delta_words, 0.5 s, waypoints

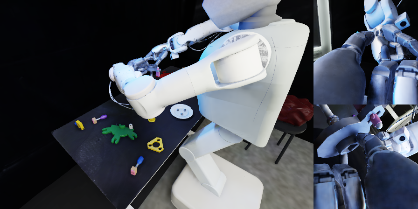R -34 371 877, -40 79 -46, 78 2 -63, 31, tips -48 -74 201, -47 -118 202, -26 -75 100, -5 -78 93, 13 -85 83. L -30 307 825, 94 -23 26, -10 55 83, 22, tips -42 80 195, -42 110 195, -25 77 99, -4 79 94, 15 84 84. Camera 622, 0 62 79, 100 0 0

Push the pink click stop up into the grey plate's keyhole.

R tipaway 0 close 31t500500500i500500500m500500500l500500500 L left 51 down 35 away 21 tipnear 16 ccw 5 tipleft 19 open 2i500500500
